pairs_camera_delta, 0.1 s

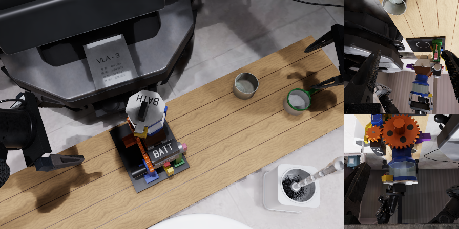R -180 27 560, 57 6 82, -40 -85 34, 100. L 282 -94 652, -53 24 81, 11 97 -22, 70. Camera 912, 0 -35 -94

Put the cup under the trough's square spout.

R: grip=+1 | L: position x=+56 y=-19 z=+26 rotation rx=-2.9 ry=-3.1 rz=-15.9 grip=-1
